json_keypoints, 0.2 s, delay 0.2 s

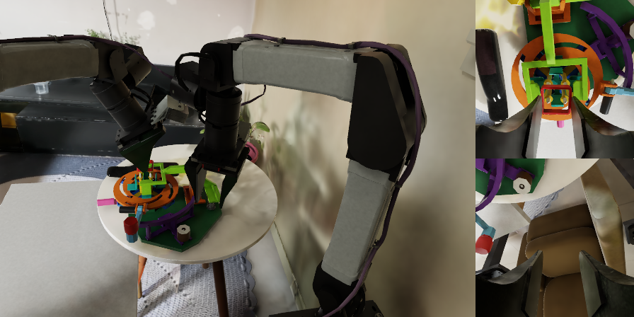R 196 -114 161, 1 -1 -100, -47 -88 0, 41. L 363 4 130, -2 -52 -86, -100 4 0, 33. Camera -269 -20 560, 80 -24 -55, -21 -97 11
{"right": {"points": [194.6, -113.0, 281.0, 210.4, -87.1, 160.9, 181.8, -141.5, 161.2]}, "left": {"points": [365.5, 65.7, 233.2, 336.5, 4.8, 130.4, 389.6, 2.8, 130.3]}}

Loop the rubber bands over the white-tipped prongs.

{"right": {"points": [194.6, -113.0, 281.1, 210.5, -86.8, 161.0, 181.5, -141.9, 161.3]}, "left": {"points": [365.2, 65.7, 226.9, 352.5, 4.1, 124.2, 372.5, 3.3, 124.2]}}
